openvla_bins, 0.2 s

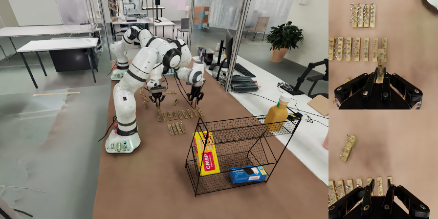R 255 -53 1494, 0 82 57, 99 -8 11, 46. L -52 -37 1461, 5 91 40, -98 13 -17, 22. Camera 865, 0 -82 -57

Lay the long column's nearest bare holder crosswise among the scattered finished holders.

101 117 143 128 133 131 131 135 102 165 128 127 128 0
